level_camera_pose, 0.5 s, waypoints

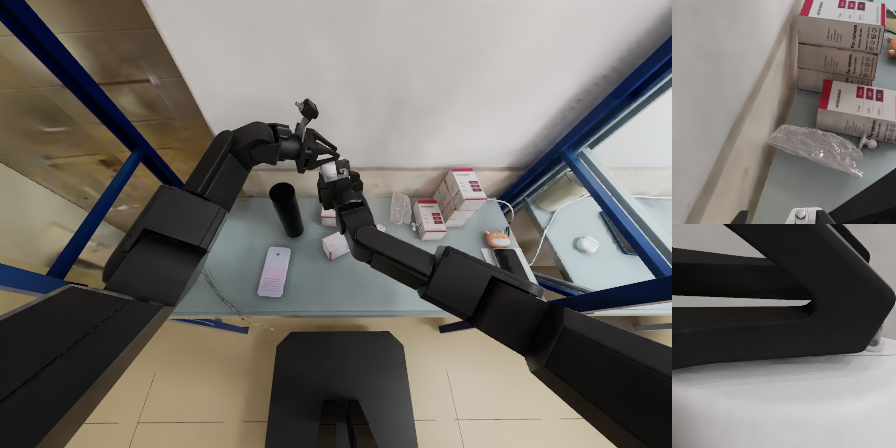R -8 422 405, -31 11 95, 95 0 31, 60. L -4 361 416, 90 37 24, 26 0 -96, 23. Base. Camera 627, 0 86 51, 100 0 0
R498606351469511595595500531060 L499590354590537524526500404023 B500500500

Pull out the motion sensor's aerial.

R498606351469511595595500531020 L500590354590537523525500403000
